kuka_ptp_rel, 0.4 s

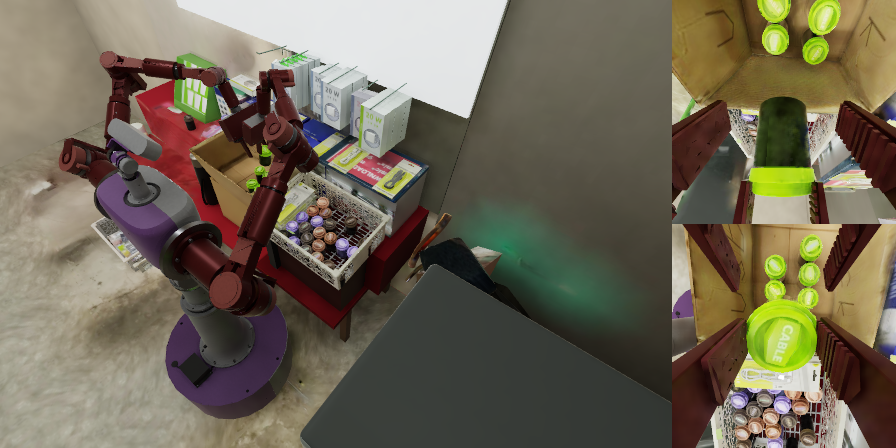R joints 26 106 -11 -42 126 87 -32, 485 99 314, 1 21 -98, 100 0 1, 43. L joints -38 55 24 -99 -137 63 -142, 486 148 280, 0 -47 -88, 100 0 0, 70. Camera -185 -802 1137, 50 41 -76, 63 -77 0

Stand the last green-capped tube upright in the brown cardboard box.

R: GRIP(31.5)
L: PTP_REL {A1 1.79, A2 4.19, A3 0.06, A4 0.03, A5 1.10, A6 -4.11, A7 -2.59}
L: GRIP(69.2)
